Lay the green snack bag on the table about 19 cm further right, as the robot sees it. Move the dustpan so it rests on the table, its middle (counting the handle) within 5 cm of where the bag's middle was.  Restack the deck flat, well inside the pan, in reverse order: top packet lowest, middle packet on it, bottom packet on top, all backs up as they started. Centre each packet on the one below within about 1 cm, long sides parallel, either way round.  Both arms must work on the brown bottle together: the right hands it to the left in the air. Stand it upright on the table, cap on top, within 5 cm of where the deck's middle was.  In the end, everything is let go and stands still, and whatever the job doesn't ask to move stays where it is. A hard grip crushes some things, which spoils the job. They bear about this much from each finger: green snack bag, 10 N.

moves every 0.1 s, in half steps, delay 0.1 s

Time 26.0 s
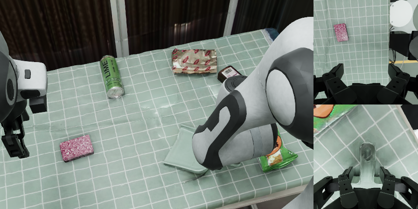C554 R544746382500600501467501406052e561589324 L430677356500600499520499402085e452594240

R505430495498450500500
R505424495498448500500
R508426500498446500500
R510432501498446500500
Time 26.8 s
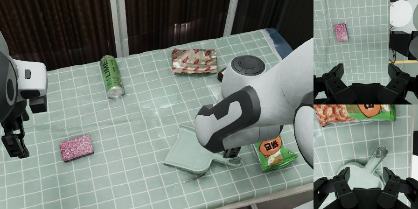C554 R546732386499600502520502402073e565586309 L430677356500600499520499402085e452594240

R515476547495444497512
R515482553495444497500
R518490560495442497500
R521498565493442496500
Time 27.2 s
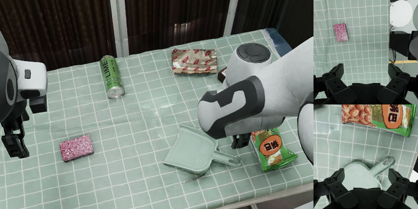C554 R548728393498600503547504412085e566586310 L430677356500600499520499402085e452594240

R520504567493442494500
R520506569493444494500
R520508569493444496500
R520508569493444496500
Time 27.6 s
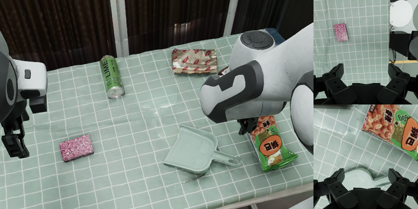C554 R551728402499600503570503429085e565587316 L430677356500600499520499402085e452594240

R520506569493444496500
R520506569493444496500
R521504571493444496500 L503518511
R523504572493444496500 L508538525500496500500
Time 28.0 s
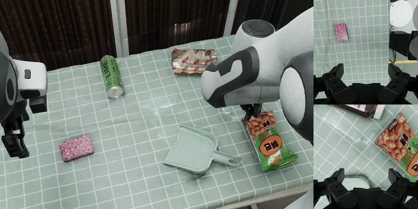C554 R553729411499600503587502451085e564589323 L430678356501600499520499402085e452593241

R523504566493448496500 L513562540
R522504561492454498500 L518582552500492500500
R518504552492460498500 L523586555498492500500
R516502550492462498500 L525590558498490500500
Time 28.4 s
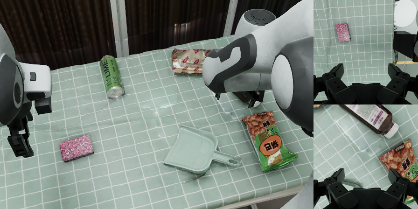C554 R556729420499600503597501474085e563591329 L431686361500600500521500402085e451591247

R514502549492462498500 L526588562499490498500
R513502549492464498500 L526588562500490498500
R513502549492464498500 L526590562500490498500
R513502549492462498500 L525590564500490498500
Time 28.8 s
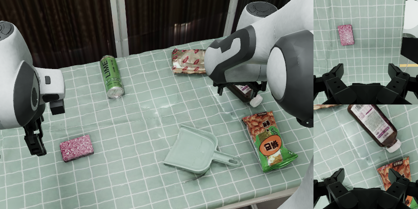C554 R558729426500600503600500493085e563593334 L433698369499600500524500403085e449587261

R513502549494462499500 L525588564500490498500
R512500550494462499500 L527588567499490498500
R514500551494462499500 L526588568499490498500
R514500549492464498500 L526586570499490498500
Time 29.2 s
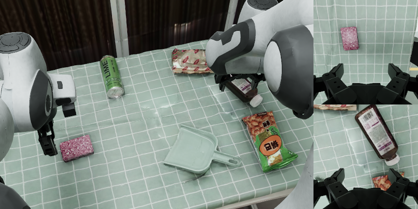C554 R560729432500600503599500513085e563595338 L436710375499600500527500404085e447585275

R514500549492464498500 L524590570500490498500
R514500551492464498500 L522592569500490498500
R516502551494462499500 L521594565500490500500
R517504554494460499500 L517598562500490500500
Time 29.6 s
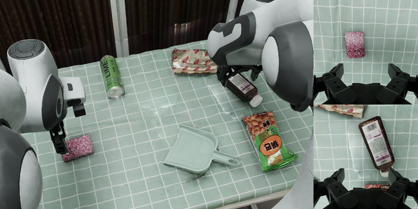C554 R561730438500600503595500531085e564597342 L439722382500600500531500405085e444587291

R517506554492460498500 L516598558500492502500
R516506550492464498500 L514590551500492500500
R514508543493466496500 L512584544
R514510536495468497500 L509572537
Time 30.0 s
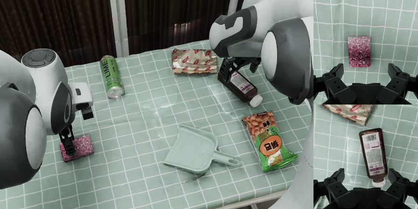C554 R563731445499600502588500548085e565600347 L440735387501600499534499406085e442590305

R512510528495472497500 L506562533
R513508522495476497500 L505550528
R512504517493482496500 L504538526
R513506516493488494500 L503532521
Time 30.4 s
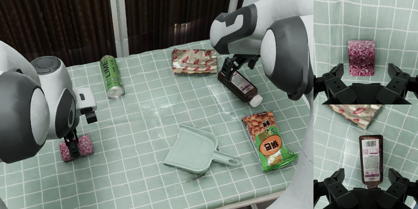C554 R564733448498600502582500558085e566602350 L441742389501600499535499406085e441594313

R511508515495492495500 L501526519
R511512513495494495500 L499524518
R513516514495496495500 L498524516
R513516516495498495500 L498526516
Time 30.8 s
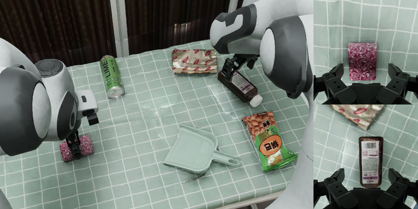C554 R564734448498600502580501560085e566604351 L442745390501600499535499406085e441595316

R513514516495498495500 L498524516
R513508516497498495500 L498518516
R511504513497498495500 L498514516
R511498513497498495500 L499510514
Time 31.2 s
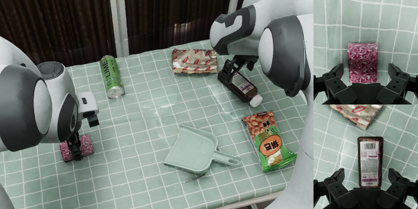C554 R564736449498600501580501560085e566605353 L441747390501600499535498406085e440596318

R510496511497498495500 L499508514
R510496511497498495500 L499506514
R510496509497498495500 L499506514
R510498509497498495500 L499506514
R510498509497498495500 L499506514
R510498509497498495500 L499506512
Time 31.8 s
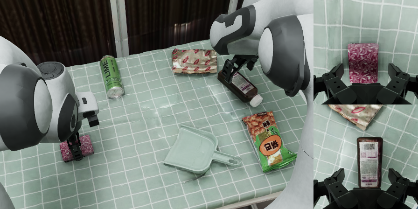C554 R564736449498600501580501560085e566605353 L441747391501600499535499406085e440597318

R510498509497498495500 L499506510
R510498509497498495500 L500506508
R509498506 L499506506
R507498504 L499504504
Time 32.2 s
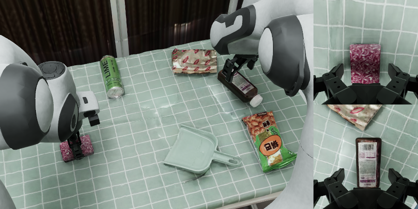C554 R565736450499600501580500561085e566605354 L441747391501600500535499406085e441597319

L499504504
L499502504
L499502504
R499498496 L499502504
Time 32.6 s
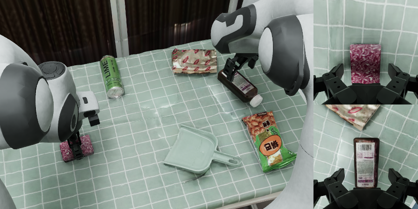C554 R565736451500600500579500561085e567606354 L441748392501600500535499406085e441597319

L499502504
L499502504
hold
hold
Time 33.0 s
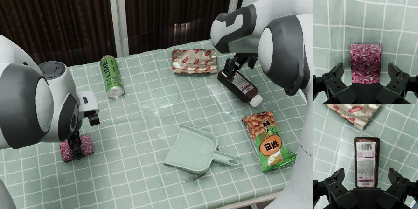C554 R565736450500600500579500561085e567606354 L441748392500600500535500406085e441597319

hold
hold
hold
hold
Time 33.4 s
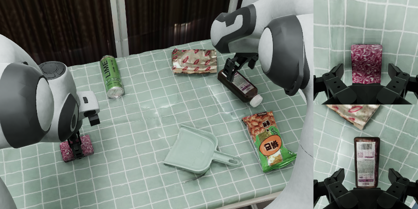C554 R565736450500600500580500560085e567606354 L441748392500600500535500406085e441597319

L501506496
L501510494
L502512492
L502510492
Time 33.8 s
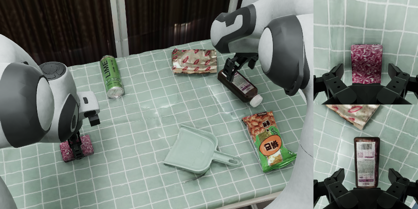C554 R565736450500600500580500560085e567606354 L441749392500600500535500406085e440598320

L501506494
L501502494
L499500496
L499498496
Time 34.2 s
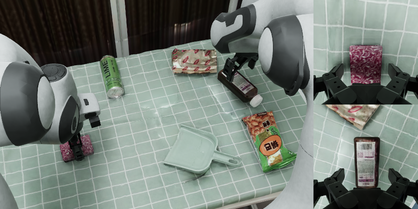C554 R565736450500600500580500560085e567606354 L442750392500600500535500406085e440598321

L499500496
L499498496
L501498496
L501500496
L501500496
L501500496
L499500496
L499500496
L499498496
L501498496
L501498496
L501498496
L501498496
L499498496
L499498496
L499498496
L499498496
L499498496
L499498496
L499498496
L499498496500500500460
L499498496500500500460
L501498496500500500463
L500498498500500500472
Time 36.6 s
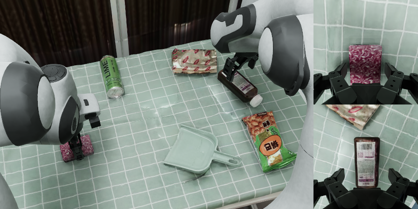C554 R565736450500600500580500560085e567606354 L442750391500600500535500406062e441598321

L500496498500500500481
L500498498500500500489
L500498498500500500489
L500498498500500500489
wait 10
L508476500500508500490
